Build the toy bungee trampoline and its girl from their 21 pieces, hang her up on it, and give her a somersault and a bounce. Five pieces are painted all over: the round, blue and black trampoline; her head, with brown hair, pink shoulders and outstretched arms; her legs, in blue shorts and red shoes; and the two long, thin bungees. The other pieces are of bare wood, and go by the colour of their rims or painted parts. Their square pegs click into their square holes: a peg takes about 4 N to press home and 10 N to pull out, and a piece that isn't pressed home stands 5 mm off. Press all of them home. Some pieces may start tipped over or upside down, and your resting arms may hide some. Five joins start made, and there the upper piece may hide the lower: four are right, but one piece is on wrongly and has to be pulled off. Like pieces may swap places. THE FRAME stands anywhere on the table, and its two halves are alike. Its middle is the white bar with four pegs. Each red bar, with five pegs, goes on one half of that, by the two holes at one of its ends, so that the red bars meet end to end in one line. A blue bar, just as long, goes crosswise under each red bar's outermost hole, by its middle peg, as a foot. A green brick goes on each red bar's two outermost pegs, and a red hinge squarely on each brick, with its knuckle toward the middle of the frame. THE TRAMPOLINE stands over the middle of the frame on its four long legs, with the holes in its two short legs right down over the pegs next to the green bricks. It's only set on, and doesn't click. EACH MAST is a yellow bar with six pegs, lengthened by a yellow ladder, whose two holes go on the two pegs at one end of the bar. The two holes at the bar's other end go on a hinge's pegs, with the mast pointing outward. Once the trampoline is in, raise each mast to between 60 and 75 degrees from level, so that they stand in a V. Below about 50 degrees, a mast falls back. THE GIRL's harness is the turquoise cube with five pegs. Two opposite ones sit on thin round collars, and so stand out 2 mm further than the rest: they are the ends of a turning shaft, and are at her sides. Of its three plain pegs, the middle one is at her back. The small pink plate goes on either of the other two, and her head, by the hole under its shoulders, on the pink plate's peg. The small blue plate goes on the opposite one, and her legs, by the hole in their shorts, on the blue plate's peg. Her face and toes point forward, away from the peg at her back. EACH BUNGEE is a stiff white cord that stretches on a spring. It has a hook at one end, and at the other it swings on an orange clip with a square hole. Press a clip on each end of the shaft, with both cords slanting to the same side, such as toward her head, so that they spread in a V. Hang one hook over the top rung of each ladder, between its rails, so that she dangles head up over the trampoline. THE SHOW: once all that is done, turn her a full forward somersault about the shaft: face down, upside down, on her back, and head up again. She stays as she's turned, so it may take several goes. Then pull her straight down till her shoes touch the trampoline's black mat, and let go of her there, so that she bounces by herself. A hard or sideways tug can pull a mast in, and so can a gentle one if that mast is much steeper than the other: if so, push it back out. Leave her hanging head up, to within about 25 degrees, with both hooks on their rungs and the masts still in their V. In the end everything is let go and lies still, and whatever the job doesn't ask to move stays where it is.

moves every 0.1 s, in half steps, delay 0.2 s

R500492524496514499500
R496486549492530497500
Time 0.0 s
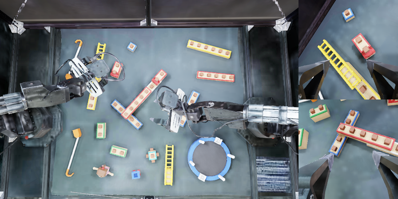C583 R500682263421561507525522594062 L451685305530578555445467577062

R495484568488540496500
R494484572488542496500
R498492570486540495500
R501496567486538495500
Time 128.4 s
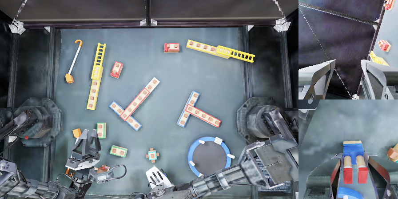C583 R508705196499600501446498584030 L448667246527491596474403498043

R513524509503500492490
R515528511503502492490
R516530512503502492490
R500500500500500500490
hold
R503504502
R503504502
R506512505 L474484501
R508518506501500496490 L449468502
R510524507502500494490 L436462500
R513528507503500492490 L426470506
R514532508503500492490 L422480512
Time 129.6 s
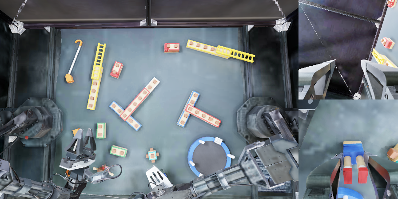C583 R508705196499600501446498584030 L443663246527491596474403498043

R515534511504502491490 L419484516
R516536512504502491490 L449490510
R517538510504500491490 L476498505
R517538510504500491490 L493502503
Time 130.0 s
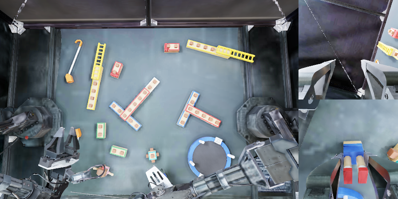C583 R508705196499600501446498584030 L431659248527492596474403499043

R516536509504500491490
R513528507503500492490
R508518506502500497490
R506510505
R502502501500500500490
R503506502
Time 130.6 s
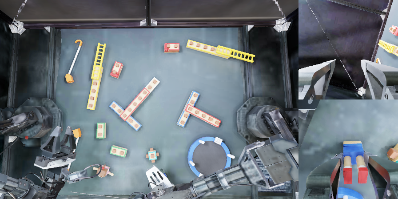C583 R508705196499600501446498584030 L428659249527492596474403499043

R503506502
R483482503
R464460501501502498490
R466460503
R451472509500504500490
R431480514499506502490
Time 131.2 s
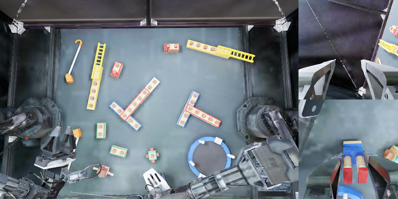C583 R506703195499600502446498584030 L428659249527491596474403498043

R432486515499506502490
R441498519500506500490
R451508516
R457512515
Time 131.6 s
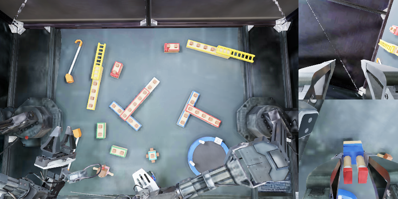C583 R497699196499600502448498586030 L428659249527491596474403498043

R464510516500504500490
R469504515
R479504512
R489506509
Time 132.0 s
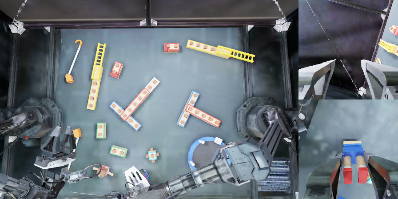C583 R489702197500600502450498587030 L428659249527491596474403498043

R494508508
R494508508
R496512509
R497514510
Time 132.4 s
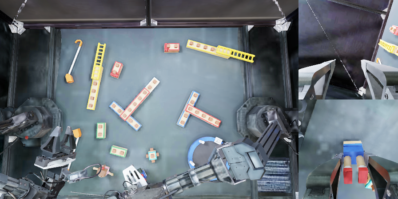C583 R488704197500600502451498587030 L428659249527491596474403498043

R499508512
R499508512
R497508510
R499508512
R499508512
R499508512
R499508512
R499508512
R503506507
R503502502
R503502502
R503504507
R504504505501500498515
R504504505501500498515
R503504507501500498513
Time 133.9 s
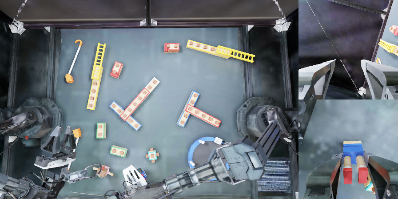C583 R487705197499600502451498587030 L428659249527491596474403498043

R503502507
R501500506
R502500504
R501498506
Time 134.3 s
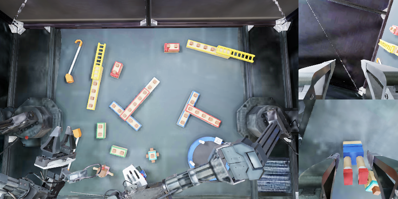C583 R487706197499600502451498587043 L428659249527491596474403498043

R501470506
R502442504
R497404518497498500500
R490374530495498504500
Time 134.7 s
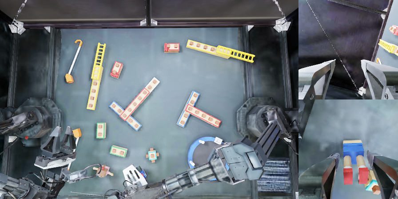C583 R488705198501600503451498587043 L428659249527491596474403498043

R485366558493494507500
R479374586490494507500
R478400598490494507500
R481422595490494507500
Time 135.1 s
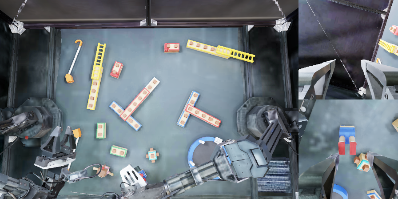C583 R488690202502600501447500585043 L428659249527491596474403498043

R486436587491494509500
R492446583491492509507
R495454585491492509507
R495460588491492509500
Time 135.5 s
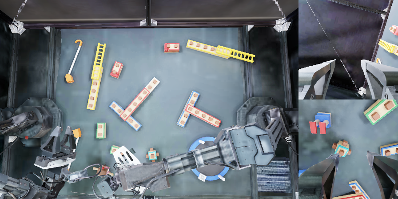C583 R485681216500600497444503583043 L428659249527491596474403498043

R497466589491492509500
R499472590491492509500
R500476589491494509500
R501482590493494510507
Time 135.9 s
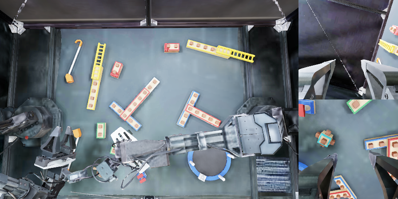C583 R484677230497600492438504578050 L428659249527491596474403498043

R503486591493492510507
R505490588493492510500
R506498586495494511500
R508502585493494513500
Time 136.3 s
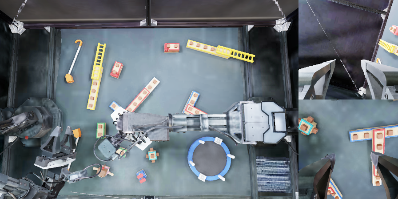C583 R483677245495599488433505574056 L428659249527491596474403498043

R509508583493494513500
R510518579495496511505
R510528571497498510505
R509530563497498510500
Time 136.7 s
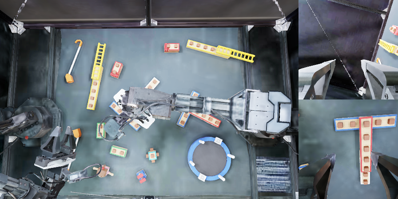C583 R484681261490598484428504570058 L428659249527491596474403498043

R508518543497498508500
R507518527496500505500
R504522518
R504524515
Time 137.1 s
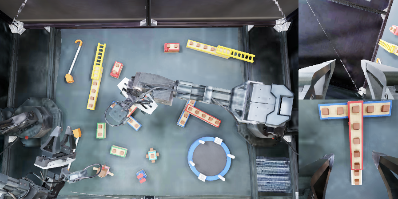C583 R485688270486598483427502568061 L428659249527491596474403498043

R505528514499500502500
R506528512
R506524512
R507522510
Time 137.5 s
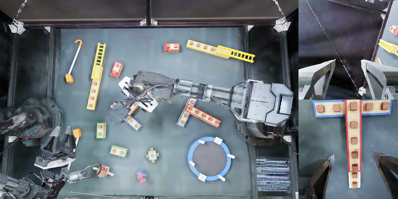C583 R485691272485597483426500568061 L428659249527491596474403498043

R508520513
R506520512
R506518512497500500500
R506514509
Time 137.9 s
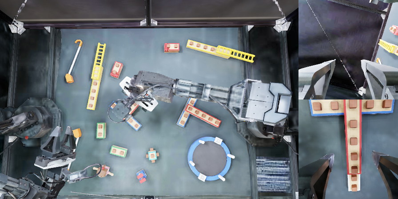C583 R485694272484597483426500567061 L428659249527491596474403498043

R506508509
R507506507
R507504507
R508504506
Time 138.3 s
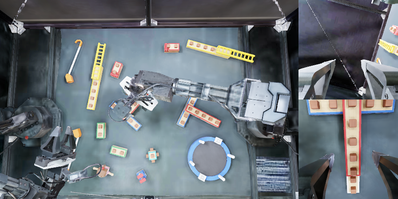C583 R485696273484597483426499567061 L428659249527491596474403498043

R505502506
R504500505
R504500505
R504500505
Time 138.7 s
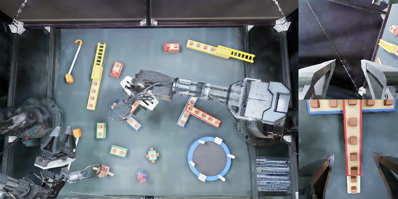C583 R485696273484597483426500567061 L428659249527491596474403498043

R504500505
R503500502
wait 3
R491510491
R483520483499498502500
R479528482
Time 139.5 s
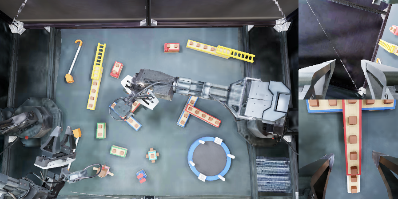C583 R486697274484597482426500567061 L428659249527491596474403498043

R479526482500496503500
R479522482
R485512487
R487508488
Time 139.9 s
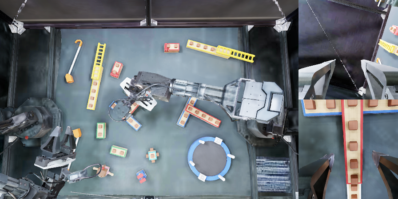C583 R484702272485597481426501567061 L428659249527491596474403498043

R488508489
R488512489
R489514487
R489516487
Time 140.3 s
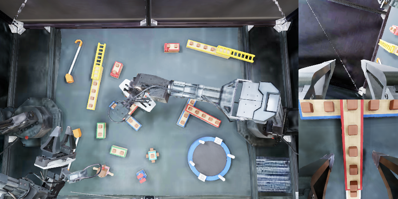C583 R483704272484597482426501567061 L428659249527491596474403498043

R492512487
R494506488
R494502491
R496502492
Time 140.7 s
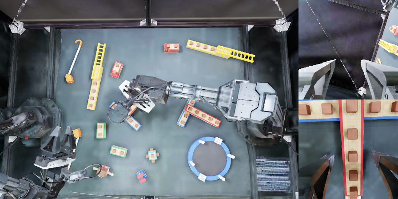C583 R482706271484597482426500567061 L428659249527491596474403498043

R496502492
R496500492
R496498495
R496498499
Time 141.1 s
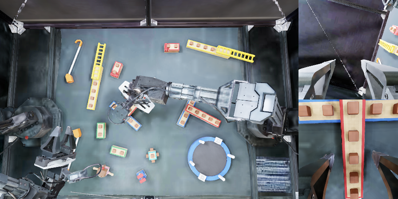C583 R482707271484597482425500567061 L428659249527491596474403498043

R497498500
R497498500
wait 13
R498498499500500500460
R498498499500500500460
R500500500500500500460
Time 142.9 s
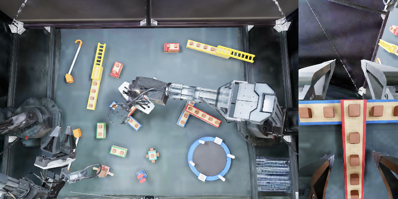C583 R482707270484597482425500566061 L428659249527491596474403498043

R502502501500500497470
R500500503501500498470
R502500501500500500470
hold
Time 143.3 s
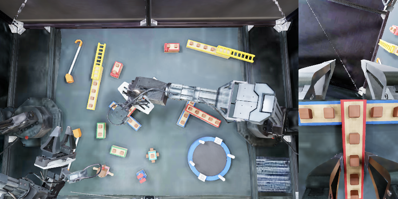C583 R481707270484597482425500566031 L428659249527491596474403498043

hold
R504502501
R504502501
R503500502
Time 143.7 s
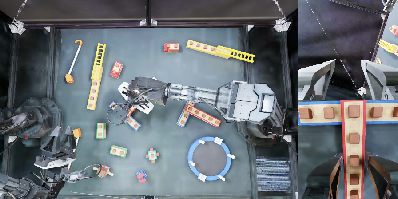C583 R481707270483597482425500566031 L428659249527491596474403498043

R503500502
R503500502
R503500502
R503500502
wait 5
R515470489501492498490
R529438477501484498490
R545434461500474500490
R552446449500466503490
R539468457500474503490
R542480456500474503490
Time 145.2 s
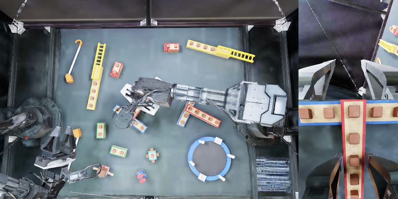C583 R488700266487597480418501558031 L428659249527491596474403498043

R553486454499470502490
R541488463500478503490
R544494460499476502490
R551500460500472503490
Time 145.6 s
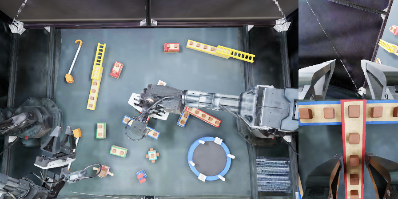C583 R495698260491597478410501544031 L428659249527491596474403498043

R544500467500476503490
R538510468499480502490
R533520475499482502490
R531524478499484502490
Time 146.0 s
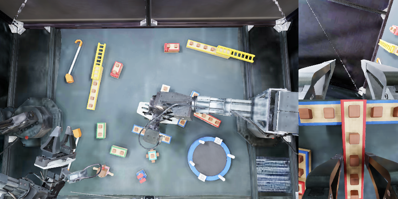C583 R505698254494597477404501529031 L428659249527491596474403498043

R524520480499488502490
R519514481500490500490
R509508487500494500490
R504510491
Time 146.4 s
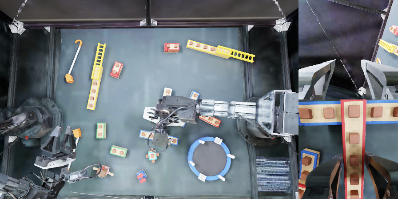C583 R510702251496597476402501521031 L428659249527491596474403498043

R499512494
R499514494
R501518496
R501522496
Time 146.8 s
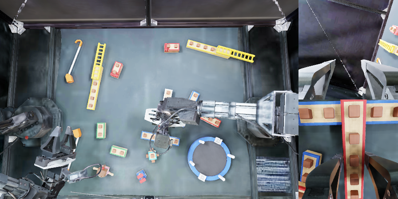C583 R511703250496597476402501519031 L428659249527491596474403498043

R504524495
R504522495
R502518494
R502516494
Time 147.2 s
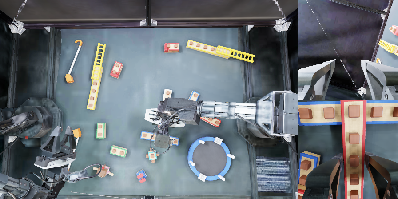C583 R511705250495597476402499519031 L428659249527491596474403498043

R504514495
R504512495
R504512495
R504512495
R504512495
R501510496
R501506496
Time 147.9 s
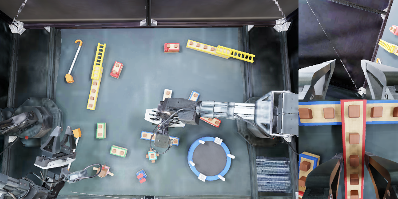C583 R511706250495597476402500519031 L428659249527491596474403498043

hold
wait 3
L497498510493492510500
L495496521484482518500
L494504525476476522500
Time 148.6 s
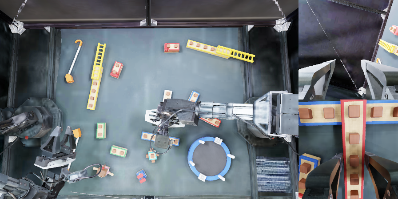C583 R511707249496597476402501519031 L428659249526492596475403498043

L495512524474476523500
L495518521471478523500
L494522518469478522500
L497524515468480521500
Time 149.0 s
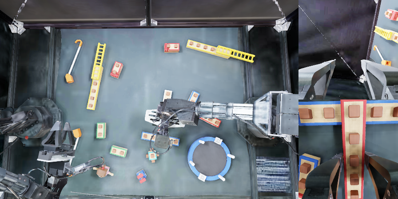C583 R511707249496597476402501519031 L427660253514506599489401508043

L496524512466480520500
L499524509463482517500
L498524506463482517500
L500524503461484516500
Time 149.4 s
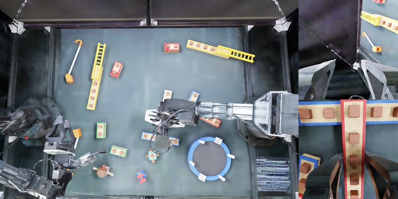C583 R511707249496597476402501519030 L425664256499526597501403526043

L503524500459486515500
L505522496457488511500
L507522493457488508500
L511520491456490505500
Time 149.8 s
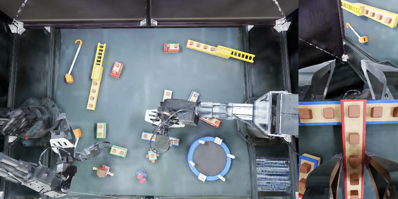C583 R511707249496597476402501519030 L425669257486547587509413548043

L515518489456492505500
R499500502500500500515 L519514487457494501500
R499500502500498500515 L523512485457494498500
R501474508500500500512 L527508483455496494500
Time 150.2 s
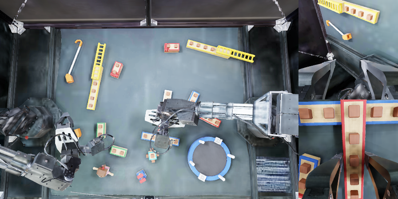C583 R511707249496597476402501519031 L426672256478566572510428569043

R501444516 L532504484454496491500
R482432511503514500500 L537498483455498487500
R464432506506530499500 L542494483456498485500
R455448497508538499500 L547490482457500481500
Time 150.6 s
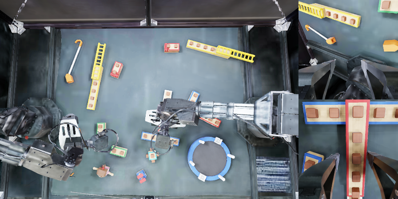C583 R512704249499597475402503518044 L429674254477583551507449586043

R452460488510538497500 L551486485459500478500
R453472483508538496500 L555478488462502475500
R456482483508538496500 L559472491462502470500
R455484484508540499500 L562464496465504467500
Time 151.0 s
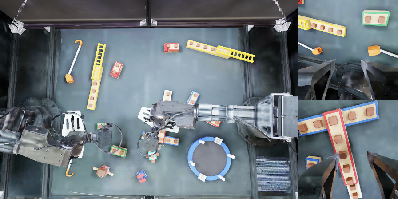C583 R505696248496598481409504541044 L435673251485595529504471596043

R453484483507540500500 L567456499467504464500
R453486483507540500506 L569450503471502462500
R454486481506540502506 L570444506475502460500
R454486481506540502505 L549460504484502471500
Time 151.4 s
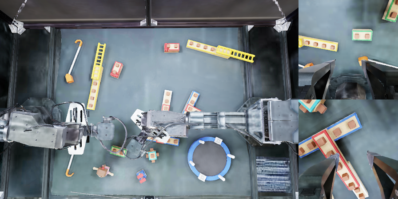C583 R497695245494599486422504563045 L444668251502600509502491600043

R455486480506540502500 L530476502493502483500
R455486480506540505500 L518486499497502490500
R455488477505540506500 L514488498499502494500
R456486475504540508505 L514488498
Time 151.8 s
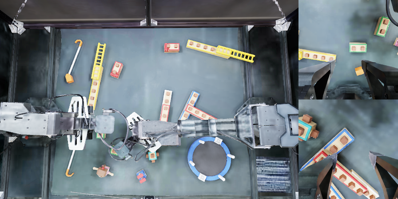C583 R490694241493599492441502581051 L450664252514599501501499600043

R456486475504540508505 L514488498499502494500
R456486475504540508505 L513490499
R457486474503540510500 L513490499
R457488474502540511500 L514490498499502494500
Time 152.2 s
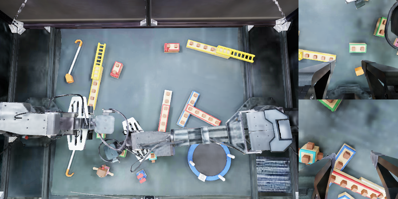C583 R484694236489599497463499593056 L450663252515599501501499600043

R457488474502540511500 L514490498
R457488471502540511500 L514490498499502494500
R460490471501540513500 L514490498499502494500
R461490472501538513500 L514490498499502494500
